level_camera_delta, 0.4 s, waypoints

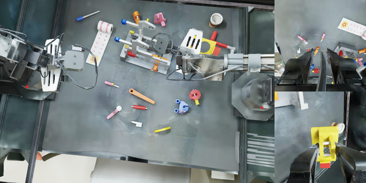R 210 750 314, 27 77 57, 23 -63 74, 26. L -213 675 185, 31 95 1, 0 -1 100, 26. Camera 919, 1 98 19, 100 -1 0

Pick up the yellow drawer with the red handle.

R487485461525462474474 L610498473506469456498
